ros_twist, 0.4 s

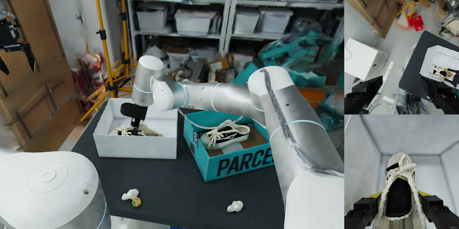R 807 329 92, -4 27 -96, 99 15 0, 65. L 714 721 425, 1 -3 -100, 46 -89 3, 84. Camera 64 5 830, 77 15 -63, 19 -98 0

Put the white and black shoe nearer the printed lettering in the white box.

right_twist: {linear: {x: -0.001, y: 0.001, z: 0.001}, angular: {x: 0.00, y: 0.00, z: 0.00}}
right_gripper: {position: 0.024}
left_twist: {linear: {x: 0.000, y: 0.000, z: 0.000}, angular: {x: 0.00, y: 0.00, z: 0.00}}
left_gripper: {position: 0.084}
